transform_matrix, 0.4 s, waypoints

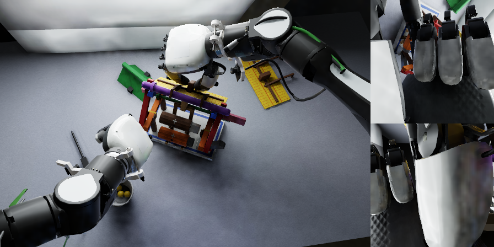R 522 5 136, -23 10 -97, -39 -92 0, 11, tips 23 91 78, 27 58 83, 23 74 8, 40 72 -2, 58 70 -13. L 365 191 113, -10 19 -98, 85 -50 -18, 20, tips 34 -95 69, 36 -54 75, 15 -76 6, 30 -74 -6, 46 -72 -18. Camera 166 40 744, 40 -2 -92, -6 -100 0
right matrix: 0.891 -0.395 -0.226 0.522 -0.383 -0.919 0.096 0.005 -0.245 0.001 -0.969 0.136; gripper: 0.011; thumb: 0.023 0.091 0.078; index: 0.027 0.058 0.083; middle: 0.023 0.074 0.008; ring: 0.040 0.072 -0.002; little: 0.058 0.070 -0.013
left matrix: 0.519 0.849 -0.096 0.365 0.847 -0.496 0.190 0.191 0.114 -0.180 -0.977 0.113; gripper: 0.020; thumb: 0.034 -0.095 0.069; index: 0.036 -0.054 0.075; middle: 0.015 -0.076 0.006; ring: 0.030 -0.074 -0.006; little: 0.046 -0.072 -0.018

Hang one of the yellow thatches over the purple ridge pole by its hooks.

right matrix: 0.889 -0.396 -0.229 0.523 -0.384 -0.918 0.097 0.006 -0.249 0.001 -0.969 0.135; gripper: 0.017
left matrix: 0.494 0.863 -0.104 0.372 0.864 -0.474 0.170 0.198 0.098 -0.174 -0.980 0.115; gripper: 0.027; index: 0.036 -0.055 0.075
